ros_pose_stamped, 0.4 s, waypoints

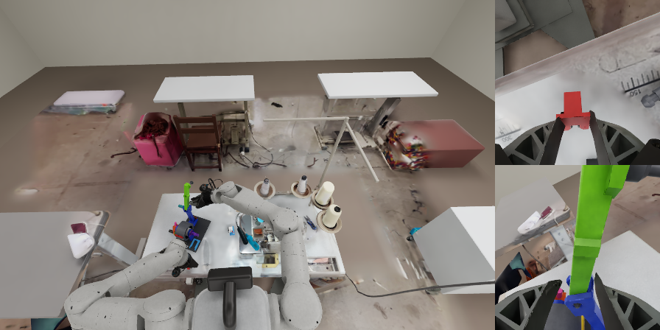R 534 241 250, 16 87 -47, 86 -35 -36, 35. L 272 264 32, 9 -4 -99, 38 92 0, 26. Camera -71 -56 1216, 66 -2 -75, -5 -100 -2
right_pose: {position: {x: 0.5335, y: 0.2415, z: 0.2504}, orientation: {x: -0.759, y: -0.400, z: -0.317, w: 0.404}}
right_gripper: {position: 0.0350}
left_pose: {position: {x: 0.2722, y: 0.2635, z: 0.0319}, orientation: {x: 0.194, y: 0.980, z: -0.010, w: 0.050}}
left_gripper: {position: 0.0257}

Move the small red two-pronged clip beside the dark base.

right_pose: {position: {x: 0.5333, y: 0.2417, z: 0.2503}, orientation: {x: -0.759, y: -0.400, z: -0.318, w: 0.405}}
right_gripper: {position: 0.0364}
left_pose: {position: {x: 0.2884, y: 0.2291, z: 0.0441}, orientation: {x: -0.077, y: 0.996, z: 0.005, w: 0.053}}
left_gripper: {position: 0.0133}
